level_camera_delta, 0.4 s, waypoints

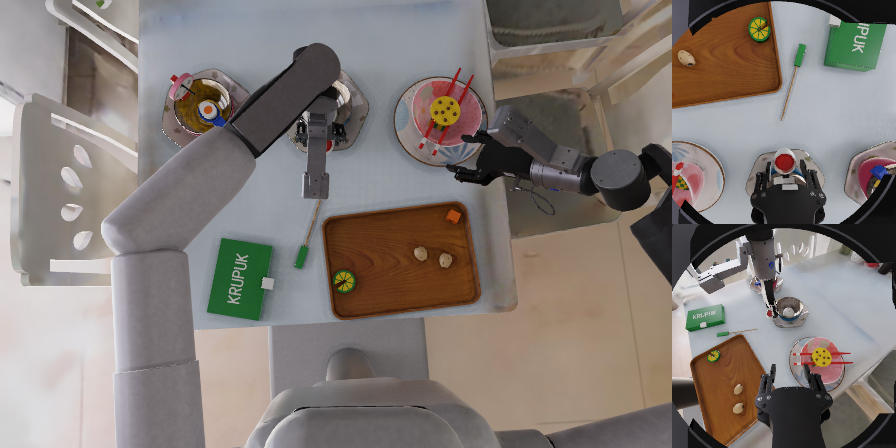R 219 815 250, -65 68 35, 47 0 88, 52. L -30 927 311, 0 100 0, -100 0 3, 56. Camera 1012, 0 99 15, 100 0 0

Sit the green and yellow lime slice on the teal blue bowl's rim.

R423565400501456513509 L493416501498488494501
